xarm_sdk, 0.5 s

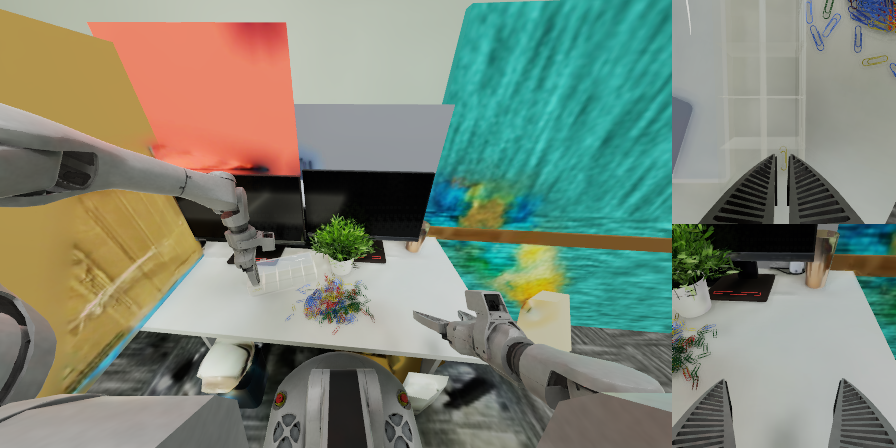R 198 -264 106, 74 3 -67, 2 -100 -2, 119. L 369 323 46, 0 0 -100, -96 -28 0, 12. Base. Camera -122 29 603, 85 -1 -52, 0 -100 0
right.set_servo_cartesian([197.8, -264.5, 105.9, -178.7, -48.2, 0.2])
right.set_gripper_position(843)
left.set_servo_cartesian([368.7, 323.3, 46.2, 179.9, -0.1, -73.5])
left.set_gripper_position(87)
base.move(0.0, 0.0, 0.0)

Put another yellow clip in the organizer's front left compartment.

right.set_servo_cartesian([197.8, -264.4, 105.8, -178.8, -48.1, 0.2])
left.set_servo_cartesian([367.3, 318.5, 75.6, 179.7, -0.3, -74.5])
left.set_gripper_position(88)
base.move(-0.1, 0.1, 0.0)
